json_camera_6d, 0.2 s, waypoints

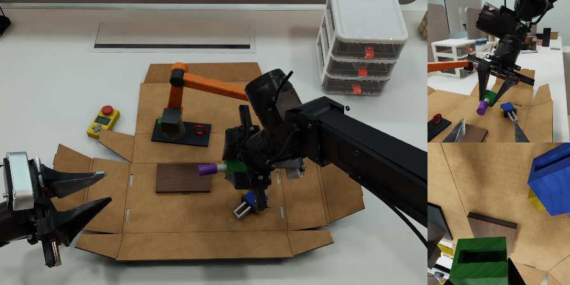R 25 43 735, -48 31 82, 13 95 -28, 30. L -162 67 601, 93 -34 15, 37 77 -52, 39. Camera 698, 0 -58 -82
{"right": {"position": [0.025, 0.043, 0.735], "rotation": [0.868, 0.031, 0.496, 0.127, 0.951, -0.281], "gripper": 0.030}, "left": {"position": [-0.162, 0.067, 0.601], "rotation": [-0.066, -0.542, -0.838, 0.369, 0.767, -0.525], "gripper": 0.039}}

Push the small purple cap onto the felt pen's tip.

{"right": {"position": [0.012, 0.060, 0.776], "rotation": [0.901, 0.155, 0.406, 0.017, 0.921, -0.390], "gripper": 0.014}, "left": {"position": [-0.162, 0.067, 0.601], "rotation": [-0.065, -0.543, -0.837, 0.372, 0.766, -0.525], "gripper": 0.040}}
